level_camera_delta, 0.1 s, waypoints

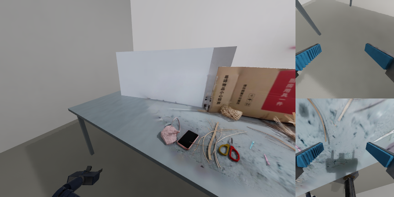R 749 397 151, 0 100 0, 41 0 -91, 92. L -414 776 457, 1 67 75, 100 0 -2, 92. Base. Head 0 23. Camera 505, 0 38 92, 100 1 0

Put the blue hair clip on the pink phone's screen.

R500500501500500500499 L500499500 B520502518
